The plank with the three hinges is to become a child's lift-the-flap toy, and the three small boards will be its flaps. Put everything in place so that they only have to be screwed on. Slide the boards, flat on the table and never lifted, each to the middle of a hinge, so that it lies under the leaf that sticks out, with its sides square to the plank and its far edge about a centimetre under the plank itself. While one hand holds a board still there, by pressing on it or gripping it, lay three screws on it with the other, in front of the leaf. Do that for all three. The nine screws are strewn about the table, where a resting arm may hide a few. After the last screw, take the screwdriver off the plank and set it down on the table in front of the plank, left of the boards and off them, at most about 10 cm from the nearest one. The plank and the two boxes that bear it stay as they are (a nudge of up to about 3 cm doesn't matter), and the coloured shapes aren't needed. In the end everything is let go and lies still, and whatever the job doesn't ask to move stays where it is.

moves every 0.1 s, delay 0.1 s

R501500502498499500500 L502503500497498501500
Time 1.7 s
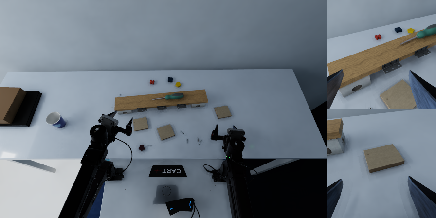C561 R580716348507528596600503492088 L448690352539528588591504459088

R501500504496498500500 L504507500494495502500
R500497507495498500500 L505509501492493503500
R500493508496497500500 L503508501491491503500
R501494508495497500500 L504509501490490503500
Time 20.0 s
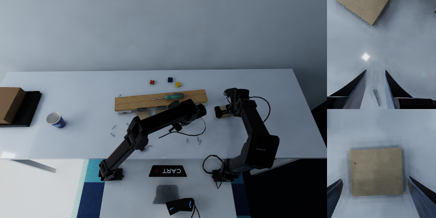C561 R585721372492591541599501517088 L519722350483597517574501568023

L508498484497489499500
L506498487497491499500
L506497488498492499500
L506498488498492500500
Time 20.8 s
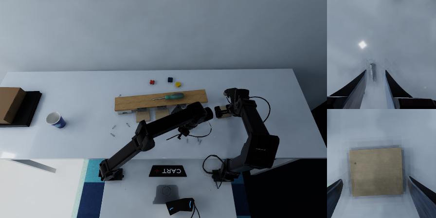C561 R585721372492591541599501517088 L525722344484598511560501580023

L503498490498494500500
L503498490498495500500
L501498492498497500500
L499498495
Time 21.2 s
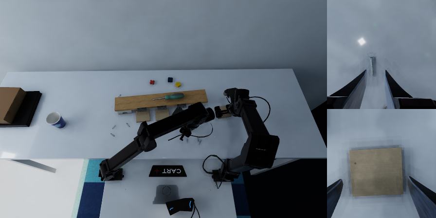C561 R585721372492591541599501517088 L527722342485598509556501583023

L499498496
L499498496
L498498496
L498497496
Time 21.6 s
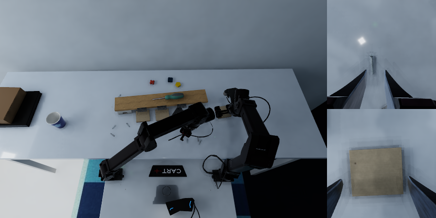C561 R585721372492591541599501517088 L527722342484598509555502583023

L499498497
L500498498
hold
hold
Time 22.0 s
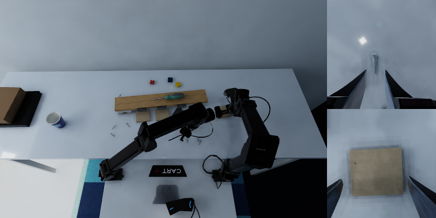C561 R585721372492591541599501517088 L527722341484598508555502583023

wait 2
L498502499498498498500
L497505499497497495500
L501505500497497492500
L504504504498497491500
L504506503497497492500
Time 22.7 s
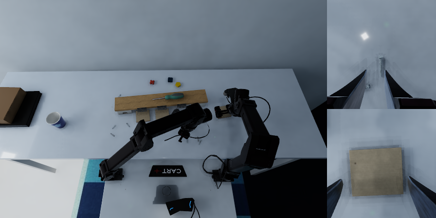C561 R585721372492591541599501517088 L525724340489599503553504585023

L503506502498497493500
L503505502499498494500
L504505503500499496500
L504503503500499497500
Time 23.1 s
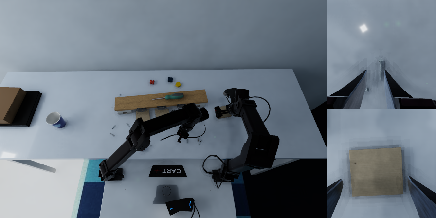C561 R585721372492591541599501517088 L525726340494600500551503586023

L502504502
L502506502
L503506502
L503505503
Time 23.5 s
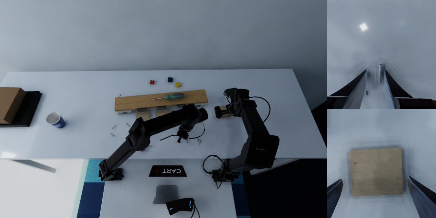C561 R585721372492591541599501517088 L525728340494600500550504586023

L502507502
L500500500500500500500
hold
hold
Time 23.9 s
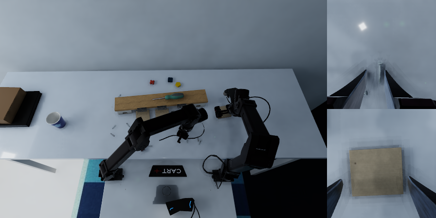C561 R585721372492591541599501517088 L525728340494600500550503586023

L501502501
L501502501
L502502501
L501501501
R500505500 L501501501500500499483
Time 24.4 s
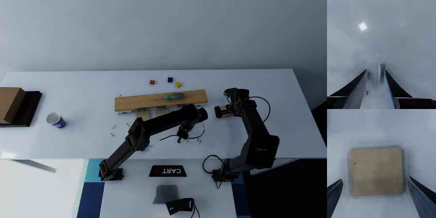C561 R585721372492591541599501517088 L525728340494600500550503586023

R500510501499499500500 L501501500500500499483
R501512501 L499496499500500500491
R501512502 L498491499
R501509502 L499487499
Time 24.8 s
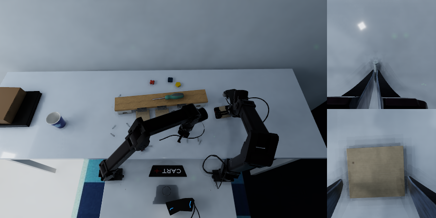C561 R585725371492592539598501518088 L525727340495600500550503587004

R500505502 L501487499
R500502502 L500490499
R500502501 L501491499
R500503501 L501492499
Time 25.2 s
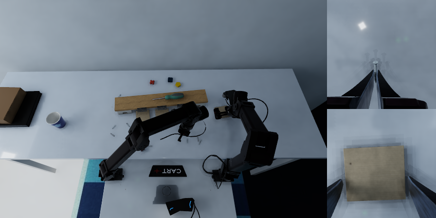C561 R585726372492591540598501518088 L525723340495600500550502587004

R500503501 L501492499
R500502501 L500495499
R500502501 L500497499
R500503501
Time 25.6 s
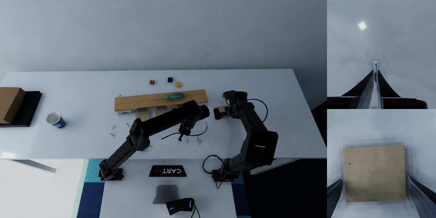C561 R585727371492591540598501518088 L526721340495600500550503587004

R500502501501499500460
R500501501501499500460
R500500501501499500460
R500500501500500500460
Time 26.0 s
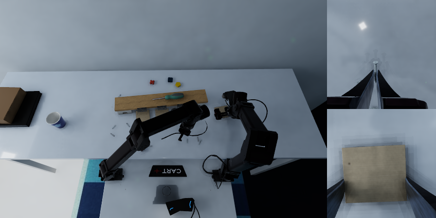C561 R585727372492591540598501518079 L526721340495600500550503587004

R500500501500500500460
R500501501
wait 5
R494501498 L493500504501503500500
R489501495 L487500507502505500500
R480501490500501500490 L483498509502508498500
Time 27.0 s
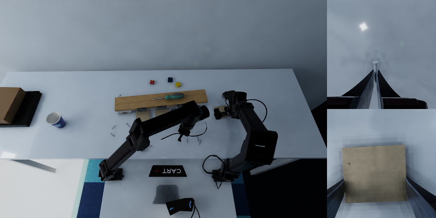C561 R583727372492591541598500519079 L523722339493600500552504585004

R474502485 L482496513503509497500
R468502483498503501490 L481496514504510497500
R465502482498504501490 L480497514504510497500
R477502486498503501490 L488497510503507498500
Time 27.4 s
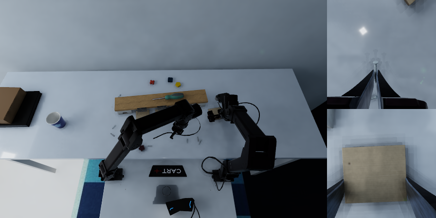C561 R572727368493591542598500518080 L515722343495600503560501580004

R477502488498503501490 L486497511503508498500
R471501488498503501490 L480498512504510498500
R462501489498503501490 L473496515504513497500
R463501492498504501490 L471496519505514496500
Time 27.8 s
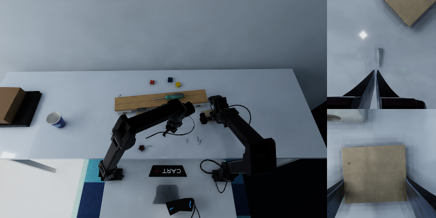C561 R561727364493591541599500517080 L507721346497600505568498573002

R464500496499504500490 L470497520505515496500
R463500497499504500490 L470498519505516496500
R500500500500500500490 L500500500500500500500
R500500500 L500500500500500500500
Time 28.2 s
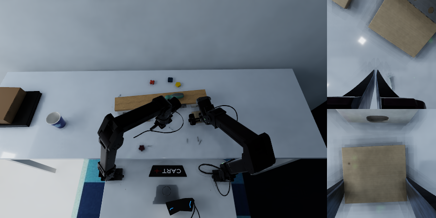C561 R549727364493591542599501516080 L497720352500600509576494565002

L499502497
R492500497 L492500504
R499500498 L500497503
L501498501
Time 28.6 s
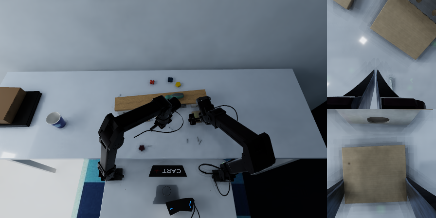C561 R550728364494591542599499516080 L497722351499600508576495565002

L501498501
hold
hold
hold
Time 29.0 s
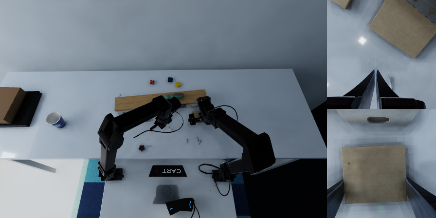C561 R550728364494591542599499515080 L497721351500600509577494564002

hold
hold
L508499498500497499521
L516498495500495498521
L514499496500496498513
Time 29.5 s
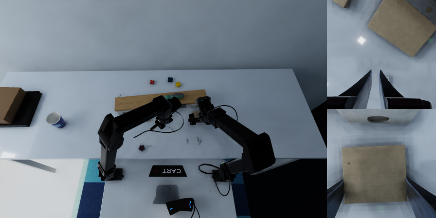C561 R550727364494591542599499515080 L500720351502600510575492565021

L511501495500495499500
L512501496500495498500
L513500496500495498500
L511501497500496498500
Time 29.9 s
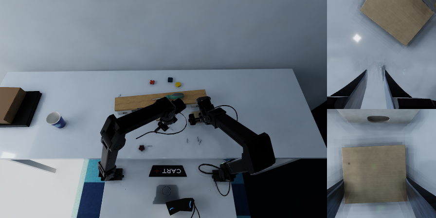C561 R550727364494591542599499515080 L504720349503599510572490568022

L509501498500496499500
L509501498499496499500
L509501498499496499500
L507501497499497499500
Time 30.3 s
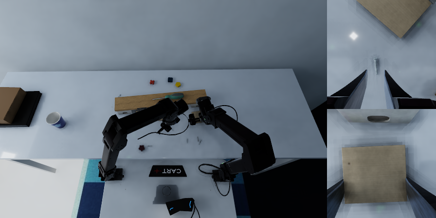C561 R550727364494591542599499515080 L507719349505599511569489571022

L506501497
L504501498
L502502499
L501502499
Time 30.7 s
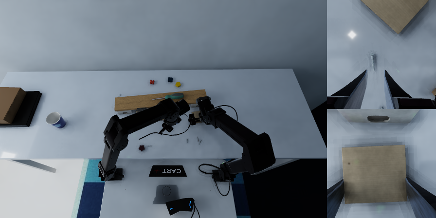C561 R550727364494591542599499515080 L509719348505599511569488572022

L501502499
L501502498
L501502498
hold
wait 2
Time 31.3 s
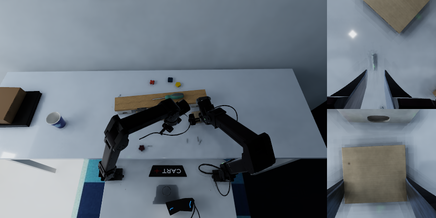C561 R550727364494591541599499515080 L509720348505599510568489572022

hold
L500505500500497500500
L499511500500496500500
L499515501501496500500
L499516501501496500500
L500513502501497500500
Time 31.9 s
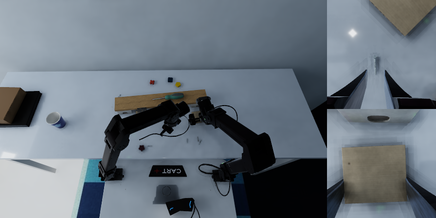C561 R550727364494591541599499515080 L508724347505599510565489575022

L500510502
L500507502
L500506502
L499504502
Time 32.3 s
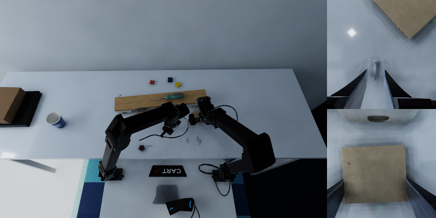C561 R550727364494591541599499515080 L509727348505599510564489576022

L499502502
L499501502501500500484
L499501502501500500484
L499497502501500500492
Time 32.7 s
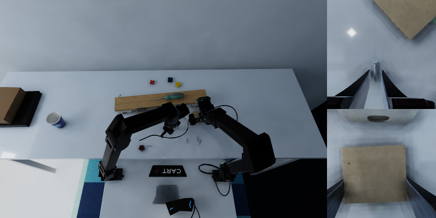C561 R550727364494591541599499515080 L509728348505599510564489576004

L499492501
L500481500
L502473499
L501480498
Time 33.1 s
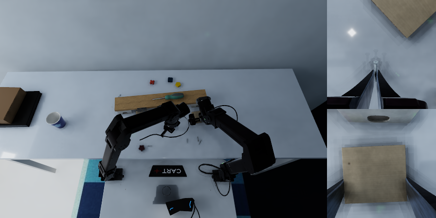C561 R550727364494591541599499515080 L509723348505599511564489576004

L499491498
L498498500
L499498501
L499498501
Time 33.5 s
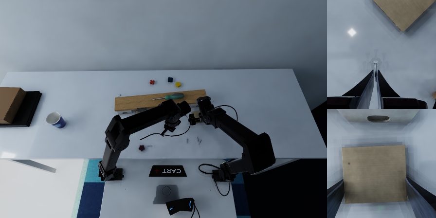C561 R550727364494591541599499515080 L509721347504599511564489576004

L499498501
L499498501
L499498501
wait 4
R494500497 L491500504501504500500
R488500495500501500490 L482500509502508500500
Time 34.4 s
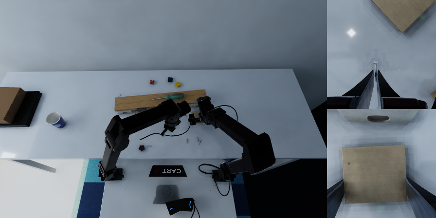C561 R550727364495591542599499515080 L508720347505599511565489576004

R480500494500502501490 L472499515503512500500
R476500496500503501490 L468500518503516500500
R478500498 L474500515502515499500
R477499500500503501490 L475500514502515498500
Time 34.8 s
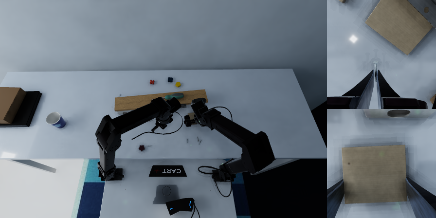C561 R542728361495591542599499514080 L496720353506599513574487566004

R474499502500504501490 L472501514502516498500
R472499503500503501490 L471500515503517498500
R475499508500503501490 L471500516503517498500
R479498511500503501490 L474500515502517498500
